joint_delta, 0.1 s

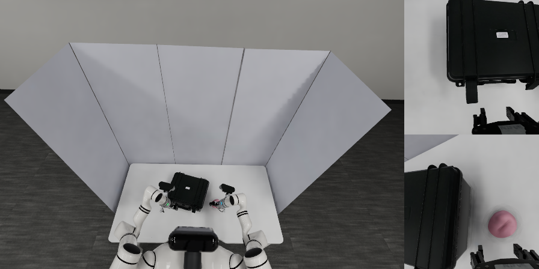R joints 30 118 -90 -70 32 77 25, 384 -136 98, 20 28 -94, -13 -94 -31, 61. L joints -35 -109 97 92 -37 -99 -18, 338 154 163, 13 -18 -98, -25 -96 15, 45. Camera -79 -13 1413, 65 -1 -76, 3 -100 3

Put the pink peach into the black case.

R500510515514482492545500 L476520511484486495486499
